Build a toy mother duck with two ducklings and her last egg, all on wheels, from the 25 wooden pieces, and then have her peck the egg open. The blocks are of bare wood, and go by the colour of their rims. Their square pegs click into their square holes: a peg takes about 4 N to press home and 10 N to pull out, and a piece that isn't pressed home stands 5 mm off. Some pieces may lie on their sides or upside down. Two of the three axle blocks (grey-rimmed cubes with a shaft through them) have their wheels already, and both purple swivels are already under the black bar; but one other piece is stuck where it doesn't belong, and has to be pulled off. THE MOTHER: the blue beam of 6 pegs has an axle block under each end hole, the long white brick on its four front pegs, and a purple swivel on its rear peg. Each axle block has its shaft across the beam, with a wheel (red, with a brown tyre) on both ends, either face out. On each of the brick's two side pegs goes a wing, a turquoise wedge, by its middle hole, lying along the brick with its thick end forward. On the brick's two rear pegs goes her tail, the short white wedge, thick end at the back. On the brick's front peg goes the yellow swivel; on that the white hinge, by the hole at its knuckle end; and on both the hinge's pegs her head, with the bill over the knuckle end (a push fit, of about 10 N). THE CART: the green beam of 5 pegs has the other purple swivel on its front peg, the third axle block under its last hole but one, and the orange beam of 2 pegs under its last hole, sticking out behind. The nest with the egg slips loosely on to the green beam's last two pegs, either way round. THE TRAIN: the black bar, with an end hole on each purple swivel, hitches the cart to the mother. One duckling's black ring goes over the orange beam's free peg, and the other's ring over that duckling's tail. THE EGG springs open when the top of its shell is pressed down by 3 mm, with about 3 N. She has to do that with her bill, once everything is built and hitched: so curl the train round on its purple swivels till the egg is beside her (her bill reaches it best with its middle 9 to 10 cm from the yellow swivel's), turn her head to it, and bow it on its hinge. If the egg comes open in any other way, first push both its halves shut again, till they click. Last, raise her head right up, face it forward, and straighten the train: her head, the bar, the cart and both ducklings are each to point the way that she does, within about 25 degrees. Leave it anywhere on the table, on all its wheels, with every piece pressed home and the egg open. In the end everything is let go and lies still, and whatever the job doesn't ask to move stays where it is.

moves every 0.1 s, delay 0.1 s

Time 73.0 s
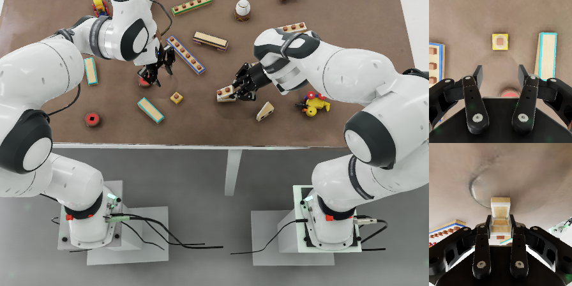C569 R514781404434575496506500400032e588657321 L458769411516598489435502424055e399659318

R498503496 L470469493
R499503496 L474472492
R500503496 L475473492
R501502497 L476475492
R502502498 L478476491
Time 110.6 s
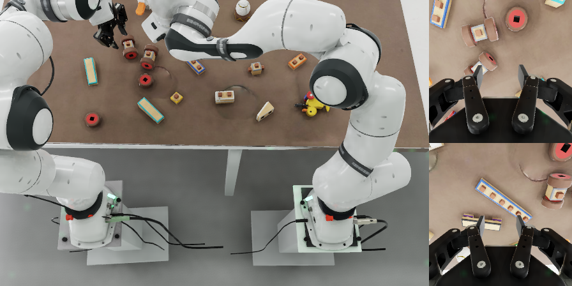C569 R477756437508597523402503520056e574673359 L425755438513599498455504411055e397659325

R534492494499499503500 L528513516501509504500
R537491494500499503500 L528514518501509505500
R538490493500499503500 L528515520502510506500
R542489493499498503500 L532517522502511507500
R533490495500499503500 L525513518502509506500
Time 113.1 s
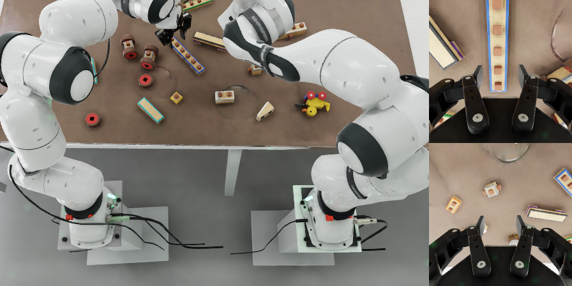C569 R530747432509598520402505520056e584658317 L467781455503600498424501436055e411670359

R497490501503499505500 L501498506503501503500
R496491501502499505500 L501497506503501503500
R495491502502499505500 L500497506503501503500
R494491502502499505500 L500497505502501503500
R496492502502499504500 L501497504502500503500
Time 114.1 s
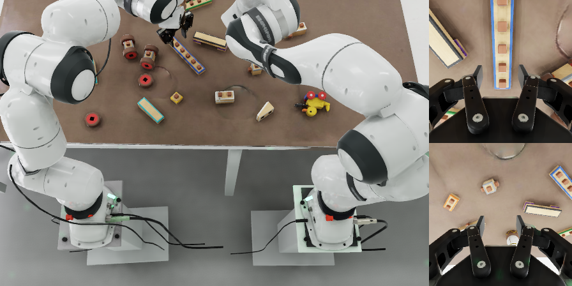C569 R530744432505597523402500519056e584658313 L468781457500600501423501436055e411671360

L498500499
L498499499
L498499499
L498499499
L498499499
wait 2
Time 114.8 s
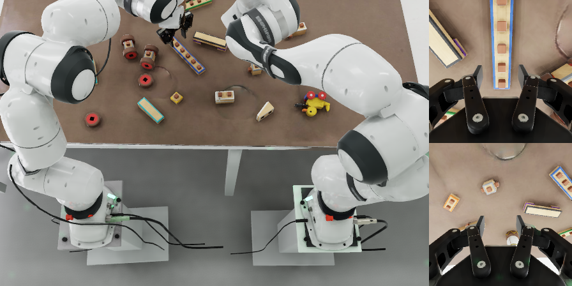C569 R530744432505597523402500519056e584658313 L468781457500600501423501436055e411671360

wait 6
L500502500
L500505500
L500512500
L500517500
L500519500
L501520500
L501519501
L502517502
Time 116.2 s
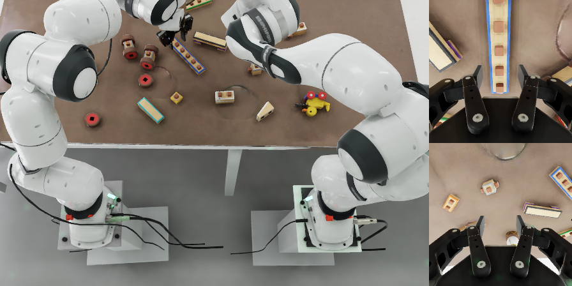C569 R530745432505597522402500519056e585658314 L467784457499600499423499436055e412672361

L502516502
L501514502
L501513502
L501513502
L501511502
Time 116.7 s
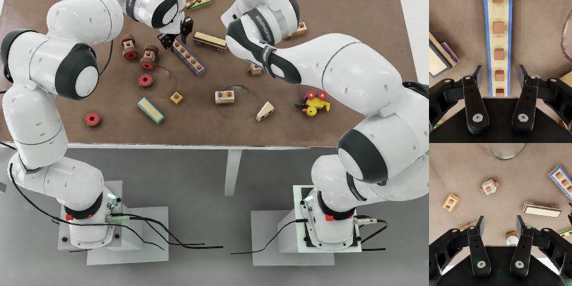C569 R530744432504597522402500519056e585658314 L467788456499600499423499437055e412673363

L501509502
L501507502
L501506502
L501505501
L500504501
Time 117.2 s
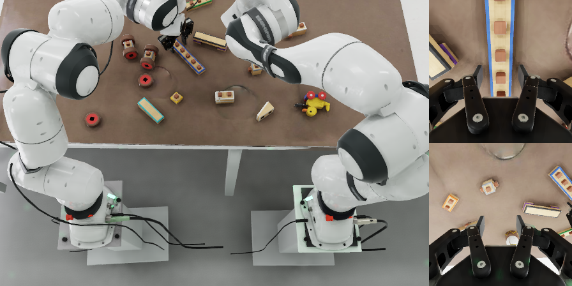C569 R529744432504597522402500519056e585658314 L468790457500600500423500436055e412674363

hold
hold
L500499501500500500460
L500499500500500500460
L500499500500500500460
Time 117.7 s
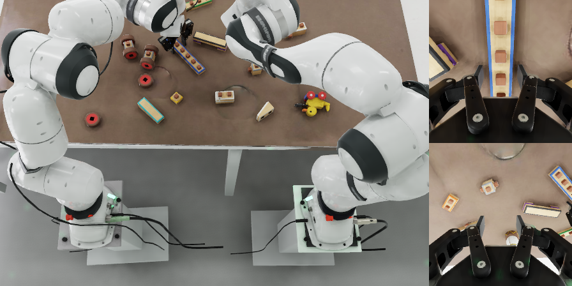C569 R529744432504597522402500519056e585658314 L468791457500600501423501436044e412674363

L500499500500500500464
L500500500500500500469
L500500500500500500469
L500500500500500500469
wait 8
L500495500
L500491500
L500480500
L500468500
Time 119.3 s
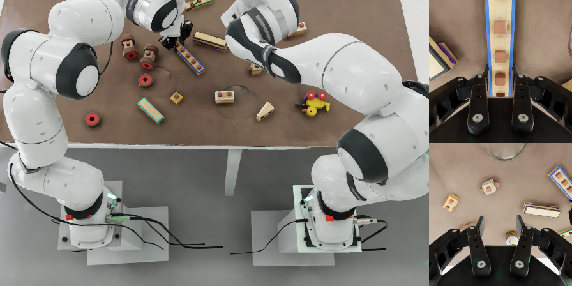C569 R530744432504597522402500519056e585658314 L468790457500600501423501436032e412673363

L496459498499496500490
L491454495498493500490
L484458492498487500490
L479466491498482499490
L475475490497477499490
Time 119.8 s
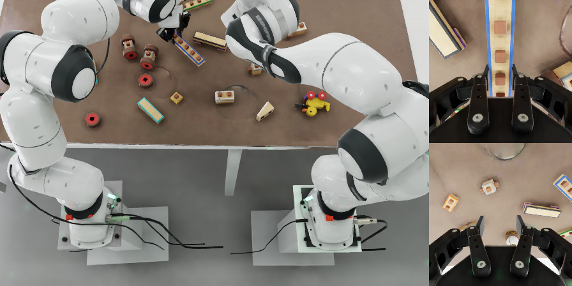C569 R530744432504597522402500519056e585658314 L465780460499600503428501430032e411671360

L472482488497475498490
L471485486497473498490
L471486484497472497490
L472484483497472497490
L472483482497472497490
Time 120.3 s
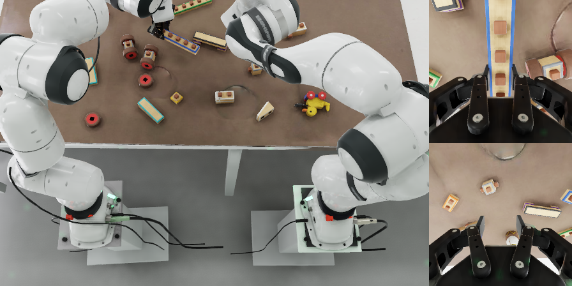C569 R530744432504597522402500519056e585658314 L455776461498600503454502411032e408669357

L472483482497472497490
L473483482497472497490
L473484482497472496490
L474484483497472496490
L474485483497472496490
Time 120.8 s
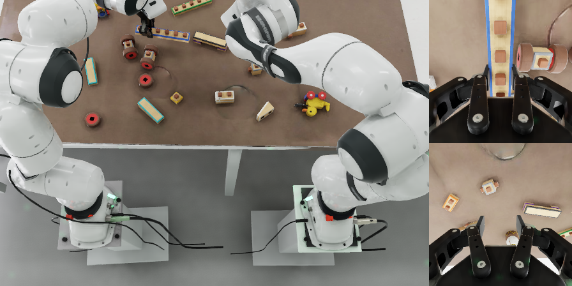C569 R530744432505597522402500519056e585658314 L443773461497600503487502401032e405667353

L475485483497472496490
L484487483497480496490
L487492483497483496490
L490496483497485496490
L494497484497488496490
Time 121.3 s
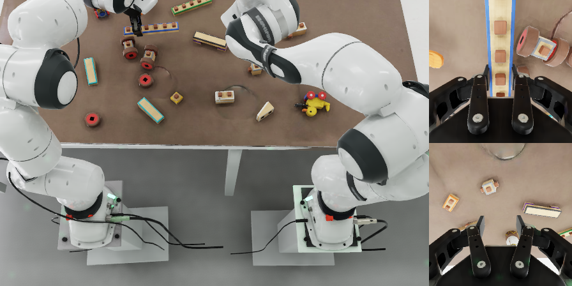C569 R530744432505597522402500519056e585658314 L434771460496600502515503401032e403665351

L497500485497491496490
L500501487498494496490
L502502488498496496490
L503503489499497496490
L504502491499497496490
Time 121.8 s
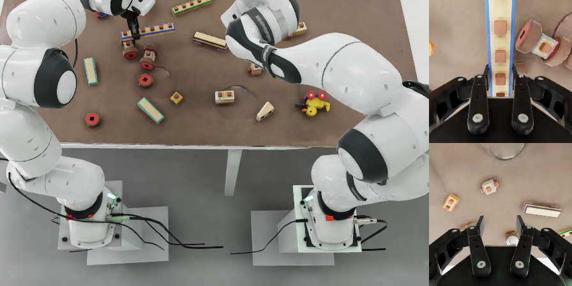C569 R530744432505597522402500519056e585658314 L431774458496600500524501403032e403665351

L504503492500498495490
L504504493500498495490
L505502494500498496490
L505500494499498496490
L505498494499499496490
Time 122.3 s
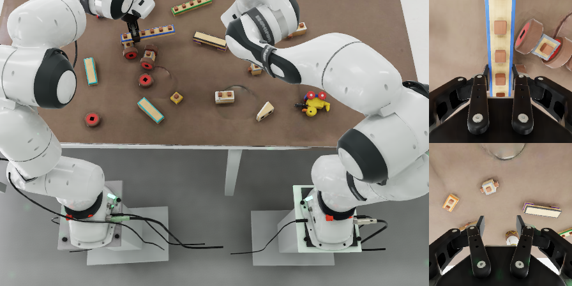C569 R530744432505597522402500519056e585658314 L431776458496600500525501403032e403665351

L506497495499499496490
L506497495499499496490
L506497495499499496490
L504497495499499496490
L502497496
L500497497
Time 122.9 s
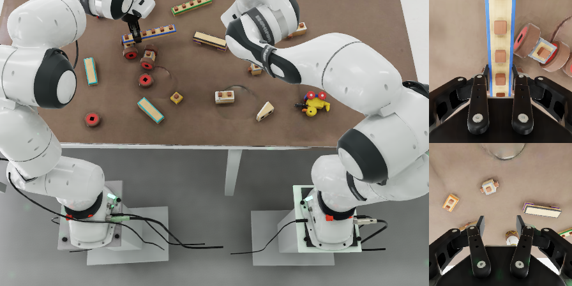C569 R530744432505597522402500519056e585658314 L432776457499600499527500404032e402665351

L499497497
L499497497
L499497497
L499498498
hold
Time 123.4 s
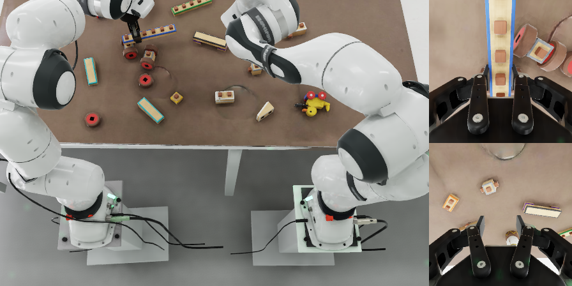C569 R530744432505597522402500519056e585658314 L433775456500600499527499404032e402665350

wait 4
L500502500
L500504500
L500504500
L500504501
L500503502
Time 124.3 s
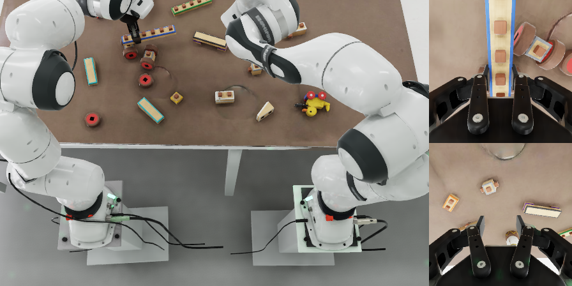C569 R530744432505597522402500519056e585658314 L432776456500600499526499404032e402665349

L500503502
L500502502
L501502502
L501502503
L501502503
L501502503
L501502503
L501502502
L501502502
L501502502
L501502502
L501502501
L501502501
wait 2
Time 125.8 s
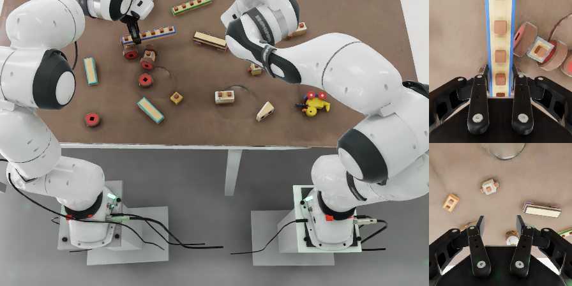C569 R530744432505597522402500519056e585658314 L432777456500600499527499404032e402665350

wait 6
L500499501501500500490
hold
hold
hold
hold
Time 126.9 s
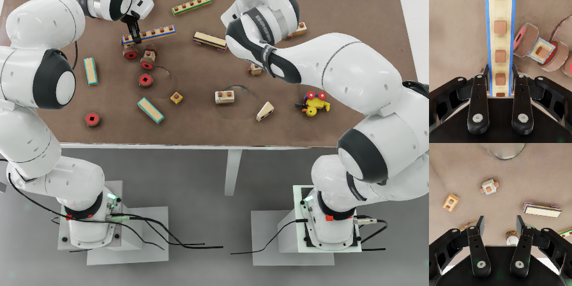C569 R530744432505597522402500519056e585658314 L432777457500600500527500404032e402665350

hold
L500501499
hold
L500502498
L499502498
L499502498
L499502499
L499502499
L499502499
L499503499
L499503499
L499503500
L499504500
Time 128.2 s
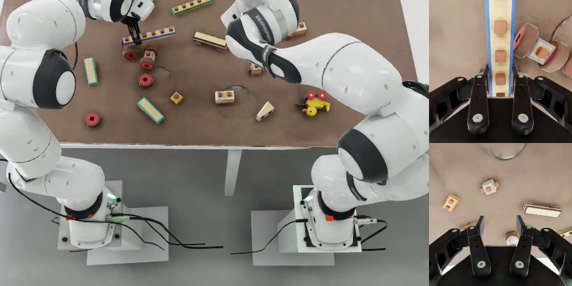C569 R530744432505597522402500519056e585658314 L432778456500600500526500404032e402665350

L499503500
L499503500
L499502500
hold
hold
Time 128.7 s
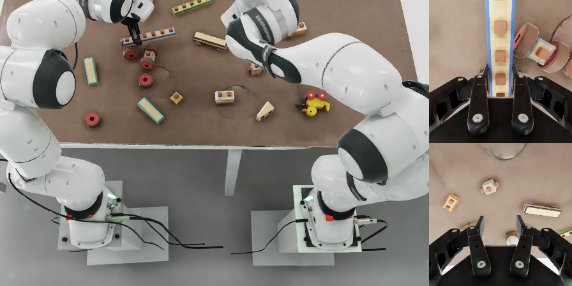C569 R530744432505597522402500519056e585658314 L432778456500600500526500404032e402665350

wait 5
L500502501
L500504500
L500506500
L500508499
L500508498
L500510497
L500512497499500500490
L500513496
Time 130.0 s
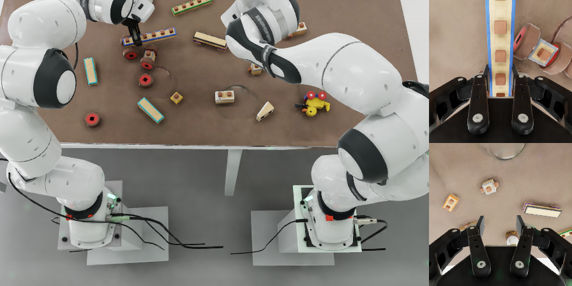C569 R530744432505597522402500519056e585658314 L432780456500600500526500404032e402665351

L500512496
L500511496
L500509497
L500507497
L500506497
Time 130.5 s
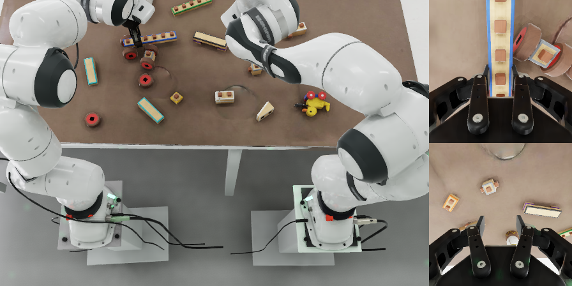C569 R530744432505597522402500519056e585658314 L432781456501600500526500404032e402665351

L499505497
L500503497
L500501497
L500501498
L500501498
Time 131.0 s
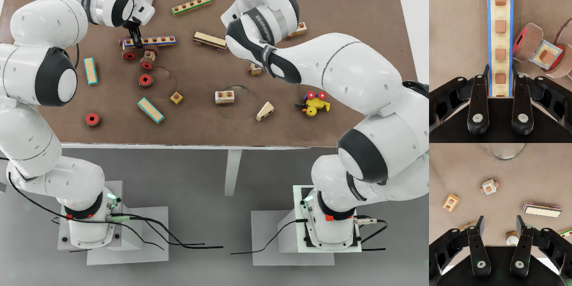C569 R530744432505597522402500519056e585658314 L432783456501600500526500404032e403666352

L500499498
L500498498
L500495498
L500491498
L500486498
L500481497
L500477497
L500473497
L500472498
L499472498
L499474498
L499477497
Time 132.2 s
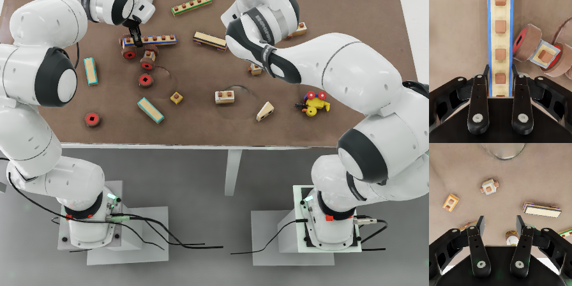C569 R530744432505597522402500519056e585658314 L433781456500600499526499404032e403666351

L499478496
L499479496
L499479496
L499480497
L499486498
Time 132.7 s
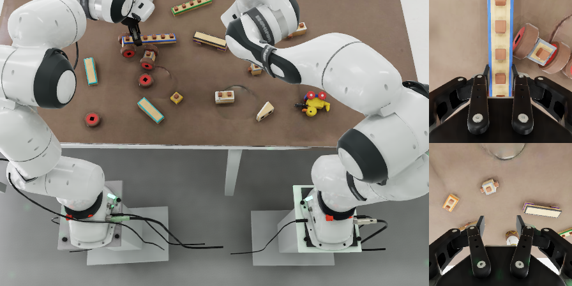C569 R530744432505597522402500519056e585658314 L432778456500600499526499404032e402665350

L500493498
hold
L501504500
L501506500
L501505500
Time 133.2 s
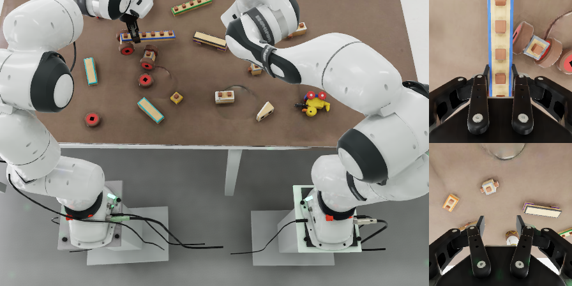C569 R530744432505597522402500519056e585658314 L432774455500600500526500404032e402664348

L501505501
L501504502
L501503502
L502503503
L502502503
L502502503
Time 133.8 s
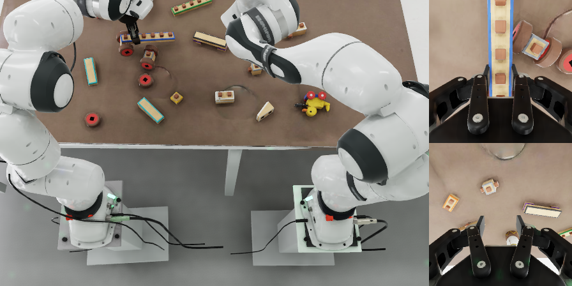C569 R530744432505597522402500519056e585658314 L432775454500600499526499404032e402664348

L502501503
L501500504
L501500503
L501499503
L500499502
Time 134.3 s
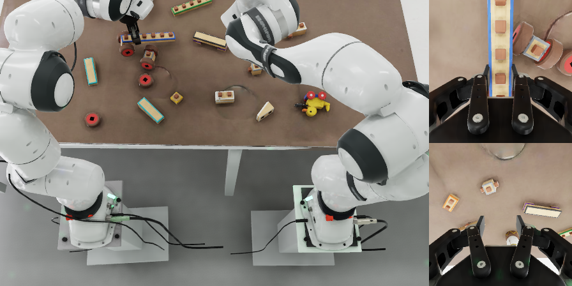C569 R530744432505597522402500519056e585658314 L432775455500600499527499404032e402664348

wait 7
L500496499
L500492499
L500482499
L499472498
L496466494499503499490
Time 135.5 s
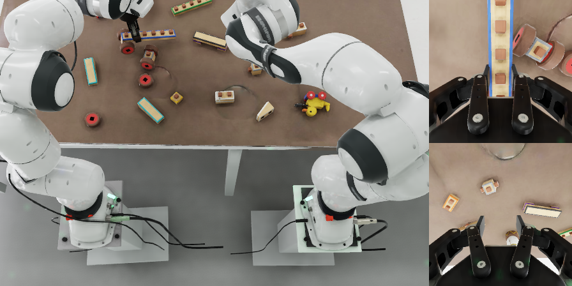C569 R530744432505597522402500519056e585658314 L433774457501600500527500404032e402664348

L491463491499505498490
L483470486499510495490
L475479482500513494490
L467490478500517492490
L462500475500520490490
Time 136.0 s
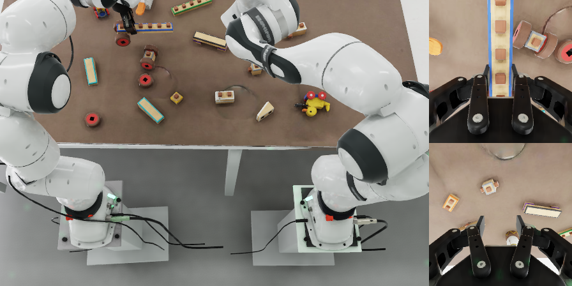C569 R530744432505597522402500519056e585658314 L430765458507600500516499401032e400663346

L461506472500521489490
L463507473501521490490
L474504476501515493490
L481505479501512494490
L487506480501510495490
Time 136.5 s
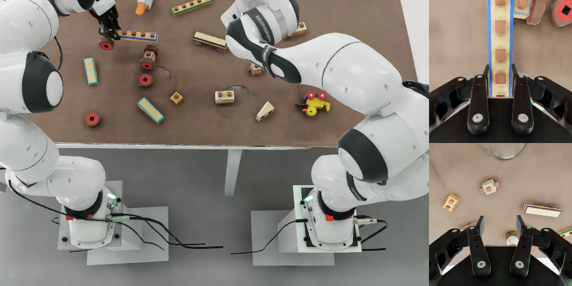C569 R530744432505597522402500519056e585658314 L417769454519598496491498400032e397662344

L489507481501509496490
L490508483501506497490
L493508486501503498490
L495508488
L497508490501501500490
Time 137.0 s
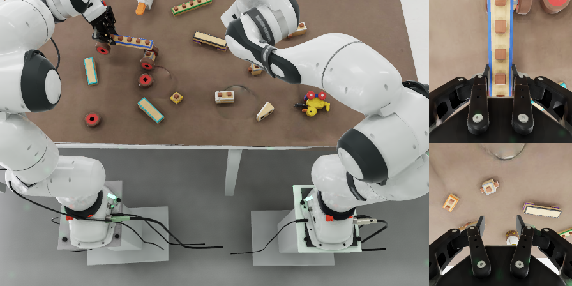C569 R530744432505597522402500519056e585658314 L414772452523597494482499402032e396662344

L497507491
L498507492
L498508493
L498507493
L498506494
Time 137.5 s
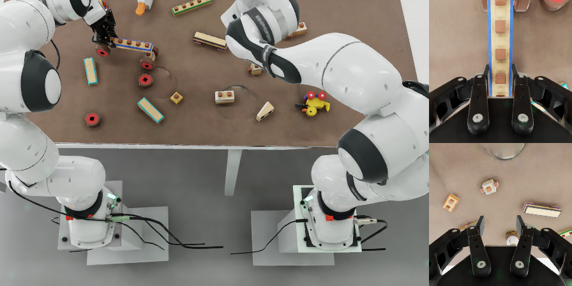C569 R530744432505597522402500519056e585658314 L413774451523597495481499402032e396662344

L499504494
L499503495
L499503495
L499503495
L499502495
L499500496
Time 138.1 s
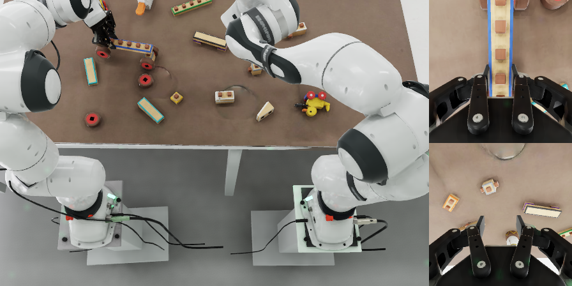C569 R530744432505597522402500519056e585658314 L413776450523597495481499402032e396662344

L500498497
L501497498
L502497498
L502497498
L501497498
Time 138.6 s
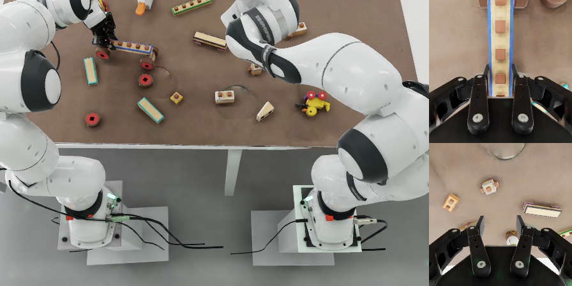C569 R530744432505597522402500519056e585658314 L413776450523597495481499402032e396662344

L500497498
L499498498
L499499498
hold
hold
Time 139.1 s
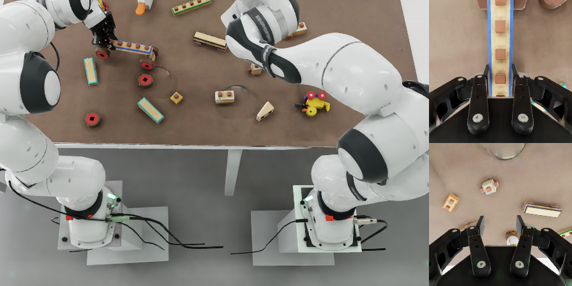C569 R530744432505597522402500519056e585658314 L413776449523597495481500402032e396662343

hold
hold
hold
hold
L500501500
L500502500
L500502500
L500502500
L500502501
L500502501
L500502501
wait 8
L500502501499500499490
L500502501
L500503501
L499503501
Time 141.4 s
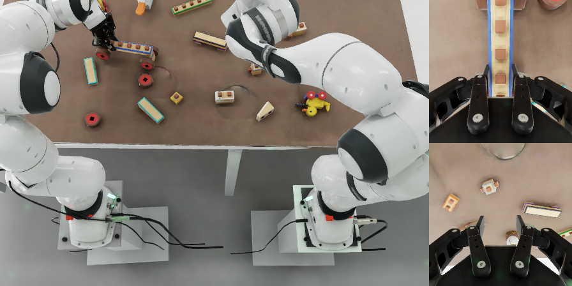C569 R530744432505597522402500519056e585658314 L413776449524597495481500402032e396662343

L499502501
L499502501
hold
L499501501
L499501501
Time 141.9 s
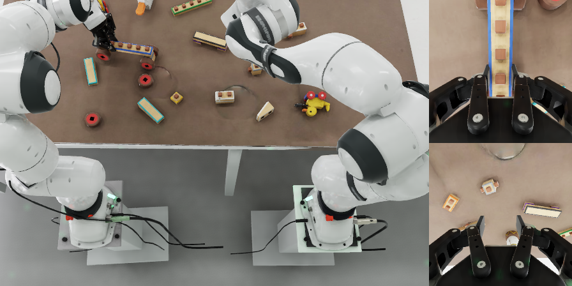C569 R530744432505597522402500519056e585658314 L413777449524597495482499402032e396662343

hold
L500501502
hold
L500501502
hold
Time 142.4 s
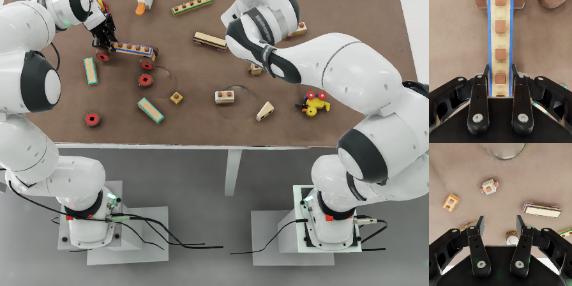C569 R530744432505597522402500519056e585658314 L413778449524597494481499402032e396662344

L500501501
L500502501
L500503501
L500504501
L500504501
L500503501
L501501501
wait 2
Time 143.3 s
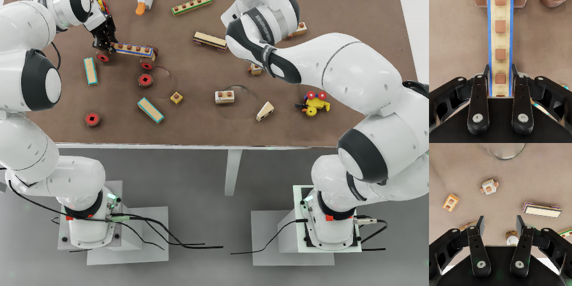C569 R530744432505597522402500519056e585658314 L413779449524597494481499402032e396663344

hold
L500503500
L500506499
L499510498499500501490
L499512496
L498514495
L498515495498500501490
L498518494
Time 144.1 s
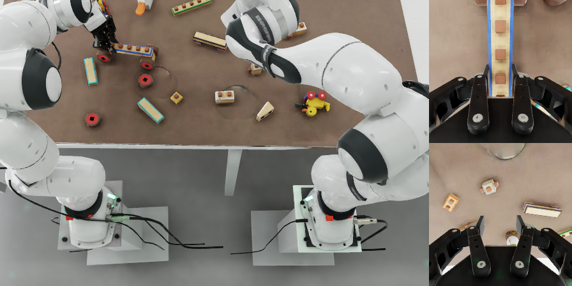C569 R530744432505597522402500519056e585658314 L412780449524597494481499402032e396663345

L497521493497501502490
L497525492497501502490
L496528491496501502490
L496531490496501502490
L495534490496501503490
L495537489495501503490
L495540488495501503490
L495543487494502503490
L494546487494502503490
L494546487494502503490
L494549486494502504490
L494552485493502504490
L494553485493502504490
L494553485493502504490
L494552485493502504490
L493552485493502504490
L500500500500500500490
hold
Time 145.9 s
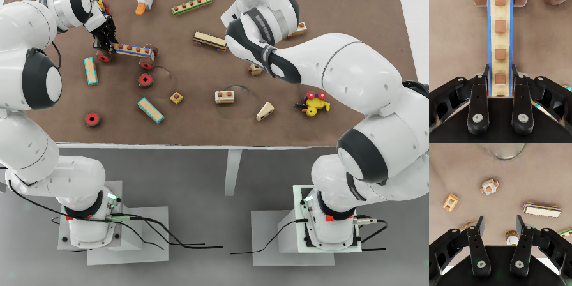C569 R530744432505597522402500519056e585658314 L412780449524597494481498402032e396663345

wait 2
L500496499
L500492499
L500482499
L500472499
L507465496
L513459492
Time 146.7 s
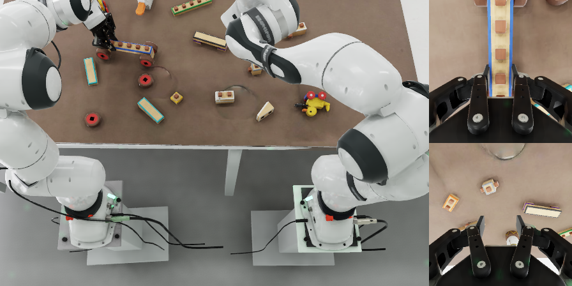C569 R530744432505597522402500519056e585658314 L412778451524597495481500402032e396663345

L526465487
L537473484
L532482483
L536490482498498502490
L538495482498498502490
